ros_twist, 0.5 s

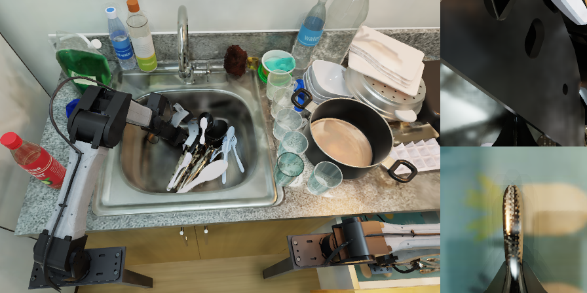R -5 -615 -330, 0 -38 -92, -100 0 0, 9. L 436 53 -145, 4 -68 -73, -70 -54 47, 0. Camera -87 5 733, 48 -7 -87, -7 -100 4

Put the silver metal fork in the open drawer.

right_twist: {linear: {x: 0.000, y: 0.000, z: 0.000}, angular: {x: 0.00, y: 0.00, z: 0.00}}
right_gripper: {position: 0.029}
left_twist: {linear: {x: -0.017, y: 0.052, z: 0.006}, angular: {x: 0.22, y: -0.13, z: 0.24}}
left_gripper: {position: 0.000}
